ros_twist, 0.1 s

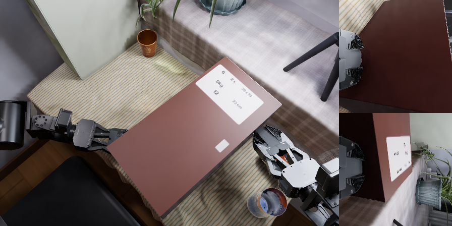R 503 -207 178, 38 87 -31, 92 -39 2, 0. L 273 45 64, 57 -78 -25, -81 -59 0, 0. Camera 189 -185 768, 30 28 -91, 68 -73 0

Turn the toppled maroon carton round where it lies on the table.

right_twist: {linear: {x: 0.024, y: 0.001, z: -0.001}, angular: {x: 0.01, y: 0.00, z: 0.02}}
right_gripper: {position: 0.000}
left_twist: {linear: {x: -0.001, y: -0.030, z: 0.007}, angular: {x: 0.00, y: 0.01, z: -0.04}}
left_gripper: {position: 0.000}
